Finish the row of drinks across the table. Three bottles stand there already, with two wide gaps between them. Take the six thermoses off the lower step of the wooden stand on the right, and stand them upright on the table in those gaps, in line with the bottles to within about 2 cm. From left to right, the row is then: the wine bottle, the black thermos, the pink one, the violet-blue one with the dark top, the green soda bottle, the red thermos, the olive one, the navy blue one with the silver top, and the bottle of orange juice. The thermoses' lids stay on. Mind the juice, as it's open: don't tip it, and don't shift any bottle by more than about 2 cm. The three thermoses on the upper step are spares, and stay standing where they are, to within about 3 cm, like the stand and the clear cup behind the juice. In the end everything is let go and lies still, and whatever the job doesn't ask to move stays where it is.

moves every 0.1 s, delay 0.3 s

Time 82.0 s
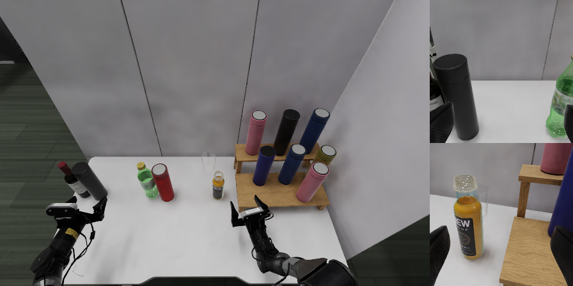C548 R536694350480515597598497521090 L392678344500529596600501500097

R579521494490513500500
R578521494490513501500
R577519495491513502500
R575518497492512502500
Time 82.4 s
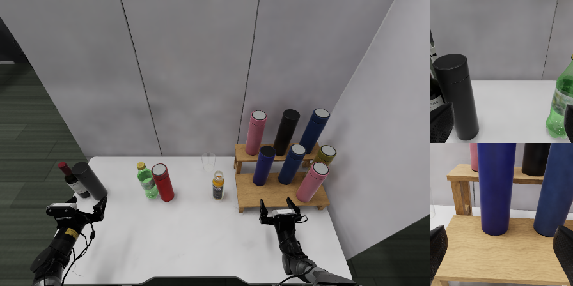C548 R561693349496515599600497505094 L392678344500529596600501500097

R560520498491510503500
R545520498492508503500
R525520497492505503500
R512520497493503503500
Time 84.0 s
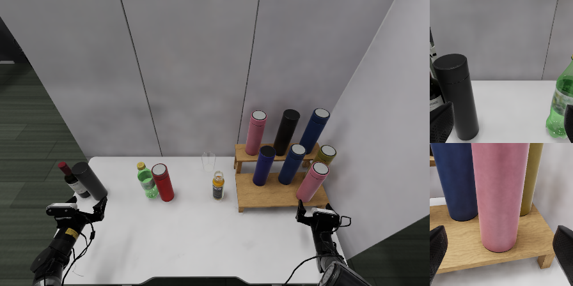C548 R596698347516523596599499484094 L392678344500529596600501500097

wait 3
R501498510
R503497521
R507495536
R509492547
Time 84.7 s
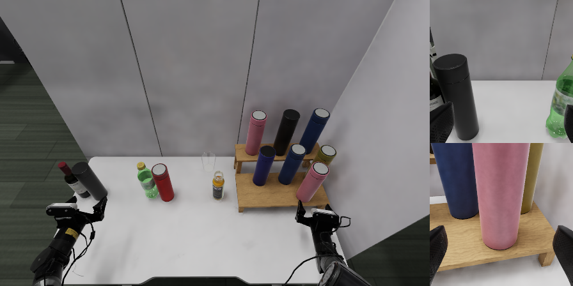C548 R596699347516524596599499484094 L392678344500529596600501500097

R510493550501501499490
R509494550501501499490
R507496540501501499494
R505496531
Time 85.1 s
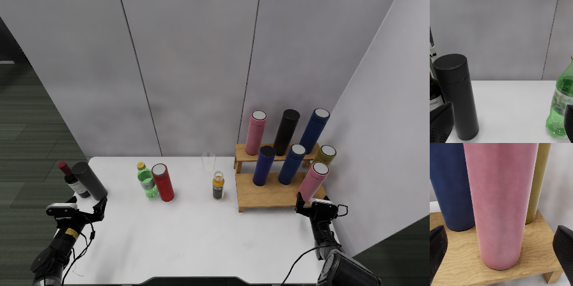C548 R598699358515525596599500484092 L392678344500529596600501500097

R503496518501500499467
R501496511501500499468
R500495507501500499482
R501495506501500499489
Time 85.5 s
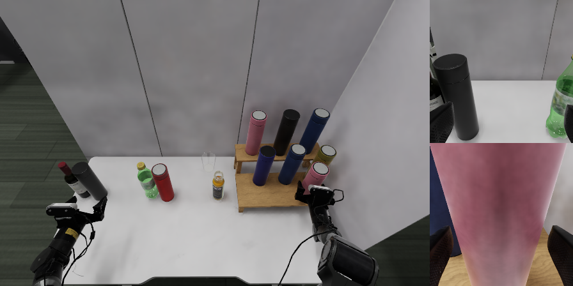C548 R601699370516525595599500483070 L392678344500529596600501500097

R501496506501500500489
R501496506501500500489
R501483505
R501471505
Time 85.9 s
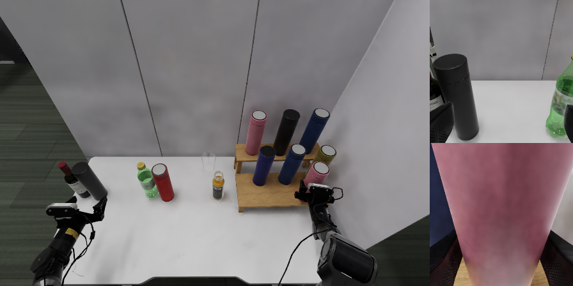C548 R601699371516525596599499484063 L392678344500529596600501500097

R495467502502498499490
R488463501504496498490
R471464498506490498490
R456468495507486498490
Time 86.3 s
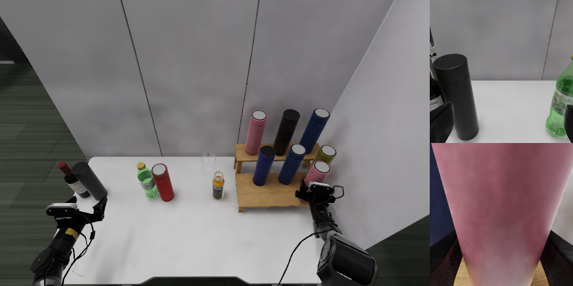C548 R601699371517529594598500483063 L392678344500529596600501500097

R438474489507480499490
R426478485507477499490
R419477483508475500490 L512500499500505500500
R417475483509474500490 L524501498500510500500
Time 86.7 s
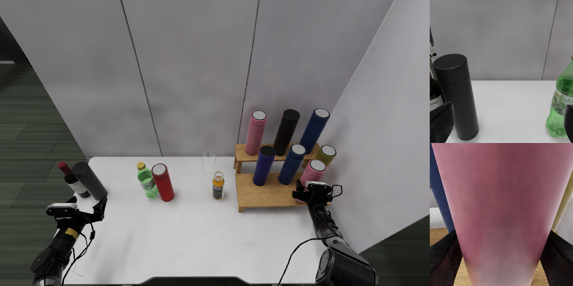C548 R590695368505531595600500494063 L392678344500529596600501500097

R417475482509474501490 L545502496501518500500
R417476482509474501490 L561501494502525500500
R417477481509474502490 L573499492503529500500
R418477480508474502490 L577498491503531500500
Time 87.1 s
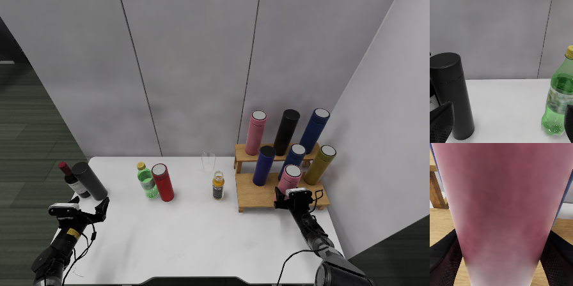C548 R568695363483531593598500518063 L395679343505529595600500495097

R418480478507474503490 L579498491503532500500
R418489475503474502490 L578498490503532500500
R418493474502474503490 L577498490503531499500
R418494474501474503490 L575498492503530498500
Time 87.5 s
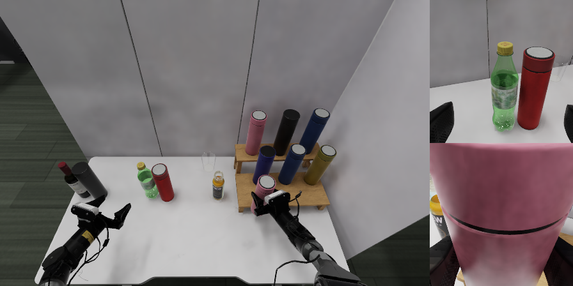C548 R538690357455525585588498547062 L421679341538528588592499460097

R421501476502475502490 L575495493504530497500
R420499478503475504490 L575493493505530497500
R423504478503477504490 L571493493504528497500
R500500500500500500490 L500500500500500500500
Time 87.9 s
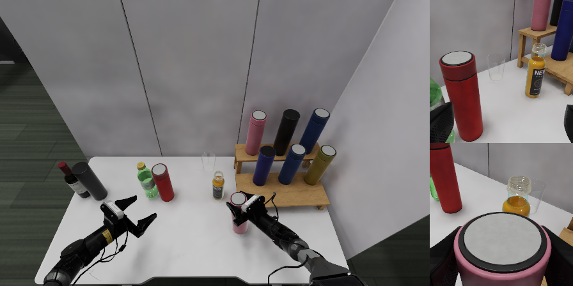C548 R515692350435527571573498568061 L444682337564528572575498434097

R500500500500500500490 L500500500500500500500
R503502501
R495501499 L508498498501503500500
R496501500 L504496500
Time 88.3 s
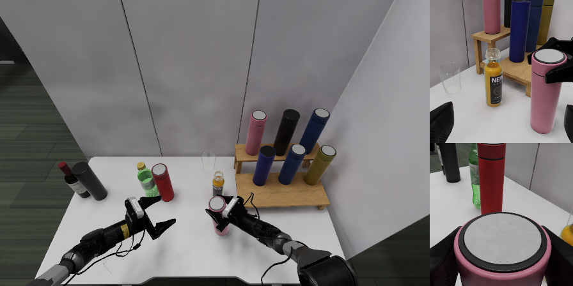C548 R500692346424524560561499579061 L457683336576527559562497422097

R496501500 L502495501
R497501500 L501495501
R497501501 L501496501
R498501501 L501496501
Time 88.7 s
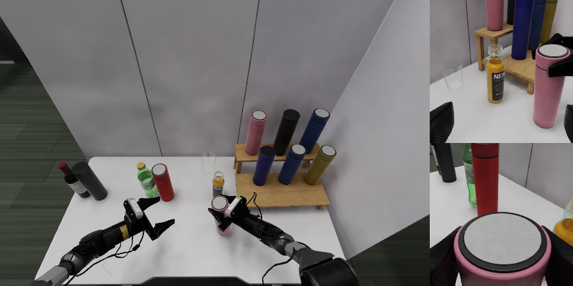C548 R500692346423524559561498579061 L459684335577527557560497420097

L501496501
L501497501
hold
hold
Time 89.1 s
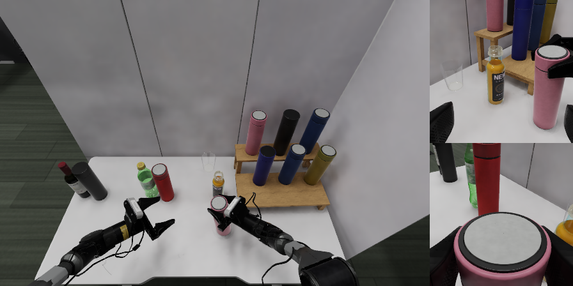C548 R499692346423524559560497580061 L459683335578527557560497420097

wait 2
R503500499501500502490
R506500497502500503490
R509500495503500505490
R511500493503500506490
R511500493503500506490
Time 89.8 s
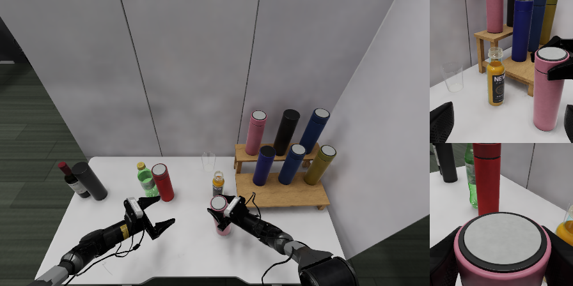C548 R499692346422523559560497580061 L459683335578527557560498420097

R511500493503500506490
R510500494502500506490
R510500495502500505490
R508500495502500504490
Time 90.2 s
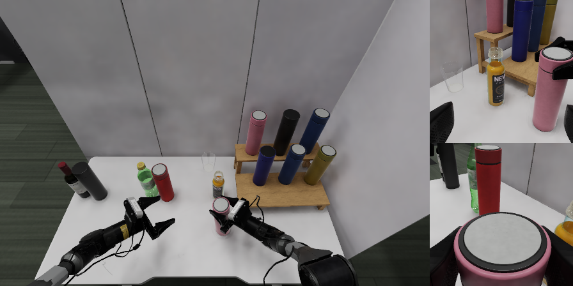C548 R501692344421517559560498580061 L459683335578527557560498420097

R506500495502500503490
R504500496501500502537
R503499497500500501537
R503497498500500501525
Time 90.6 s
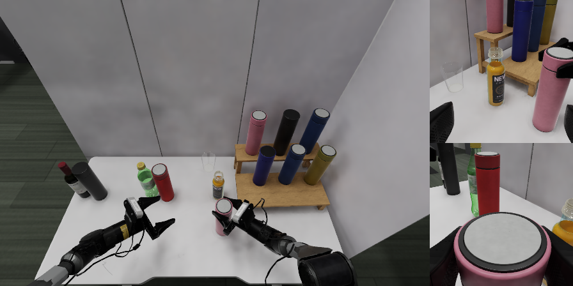C548 R503692343420512560560499580061 L459683335578527557560498420097

R503495499501500501506
R510492494500500499500
R516489489499500498500
R520487485497501496500
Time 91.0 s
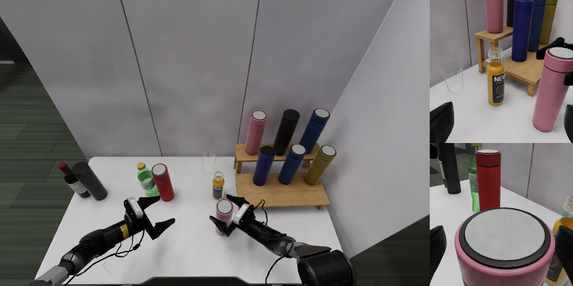C548 R504693343420512559560499580096 L459683335578527557560498420097

R522487483496502495500
R526484481495505494500
R529481479495506494500
R532485485495508495500
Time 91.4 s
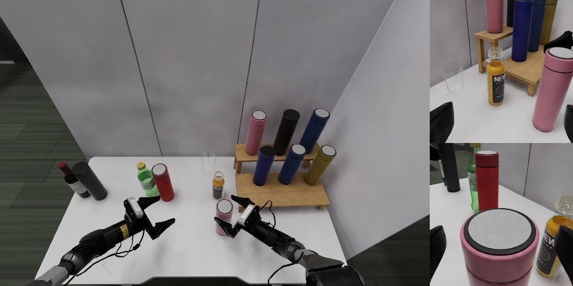C548 R510689339422516560561498580096 L459683335578527557560498420097

R534491492496510497500
R546497500498515499500 L505502499
R558499505499519500500 L511505498
R568498509500521500500 L518510497500501500500
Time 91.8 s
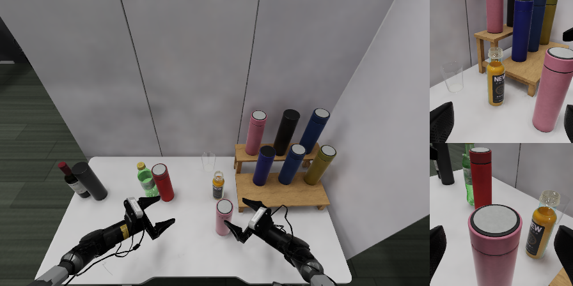C548 R520683334428523565567499574096 L459683335578527557560498420097

R571496510501522501500 L521515497
R572496514501522501500 L523519496500500501500
R572495518502522501500 L524521495
R571494525502522500500 L526522494500499501500
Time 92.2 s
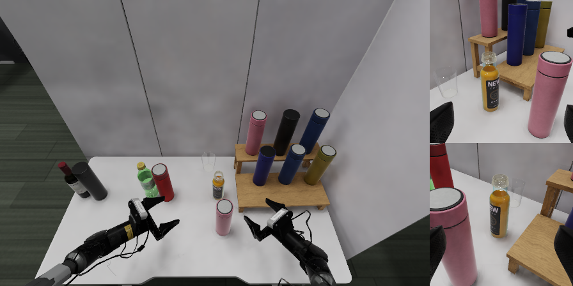C548 R543684337447525581584498555096 L465683334580524556558498418097

R572493530502522500500 L527522494
R572493536502522500500 L530523493500499501500
R573494541502523499500 L534522492501500500500
R571495544502523499500 L535520492
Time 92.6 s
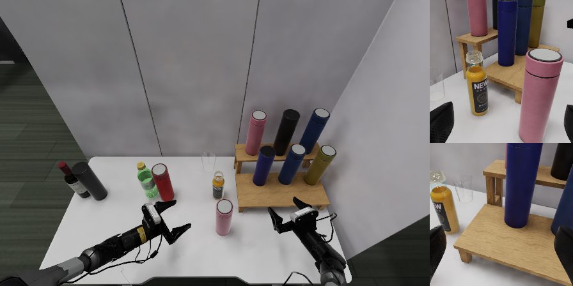C548 R566684343469524592595500532096 L475689332580524555557499418097

R570495546502523499500 L535516494503500498500
R566495545502522499500 L531512496503500498500
R561494544501520499500 L528509497503501498500
R548495535501516499500 L521506497
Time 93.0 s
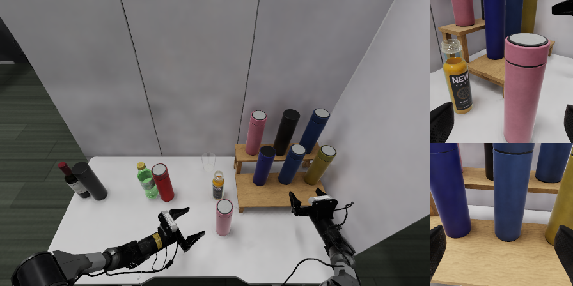C548 R590684356493524597600500507096 L487697329580524554556499417097

R536494527501512499500 L516505497
R520495516501507499500 L509502498
R509494509501503499500 L504500499
R502494504 L502498500
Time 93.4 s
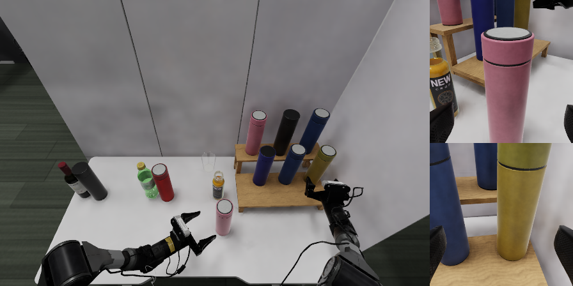C548 R608685367513525596599499487096 L495700327581523554556500417097

R500493503 L501498500
R500493503
R500493503
R500495502
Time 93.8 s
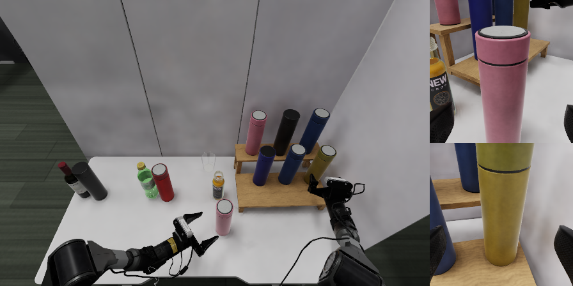C548 R610685369515525595599499484096 L496700327581522554556500417097

R500497501
R500498501
R500498501
hold
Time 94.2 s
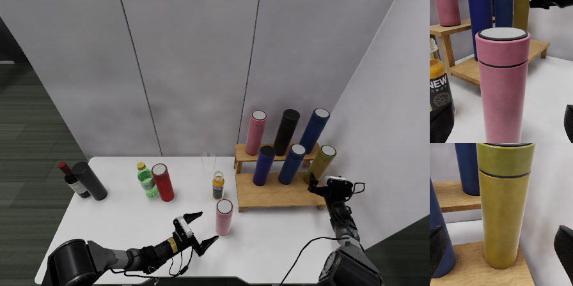C548 R610684369515525596599499484096 L496700327581522555556500417097

hold
hold
hold
R504497513501500500500 L510501509
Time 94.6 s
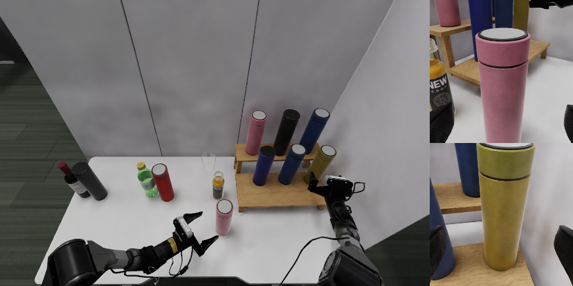C548 R610683370515524596599498485096 L496700327581522555556500417097

R508494527502501501500 L520500519500499500500
R510495544501501501490 L532500528499499500489
R511497555501501501490 L537503532498499501489
R509500549500501501492 L532505527498499502492
R507502539 L525505522
R504503521499501502466 L514505512498499502466
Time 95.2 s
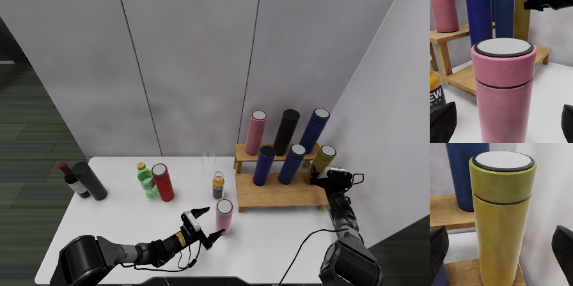C548 R613681382516522596599497484087 L506699335581520555556500417087

R502503509500501502467 L506505506498499501467
R501502503500500502482 L501504503498499501482
R501502502500500501488 L500504502498500501489
R500502502500500501488 L500504502498500501489
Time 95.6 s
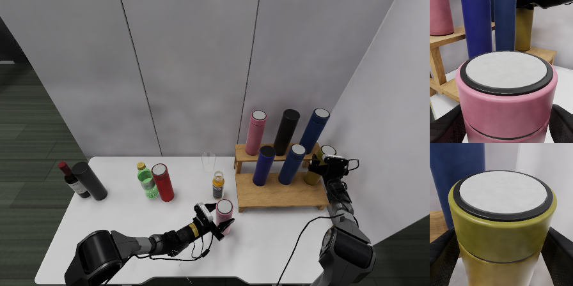C548 R615682392517522596599498484064 L513700340581520555556500417064

R500502502500500501488 L500504502498500501489
R500490502 L499493502
R500478501 L498481502499499501490
R499473496 L488479503499496501490
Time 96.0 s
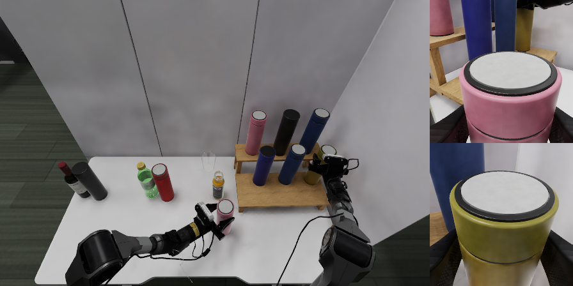C548 R615682392517522596599498483064 L513700340581520555556500417064

R497470490 L478477505500493500490
R492471475503499499490 L457479509502487498490
R489473462504498499490 L439481513503482496490
R475479451504495499490 L424482517504477495490
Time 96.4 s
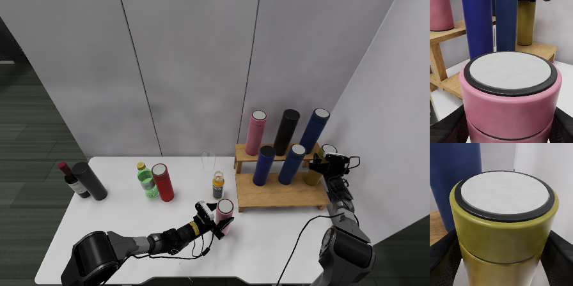C548 R616681392517527595598499482064 L511699340579526556558500418064

R464481447505493499490 L416480520505474495490
R445482453506489499490 L413481520505473496490
R433481461506486499490 L412480519506473496490
R422480475507483499490 L412480519506473495490
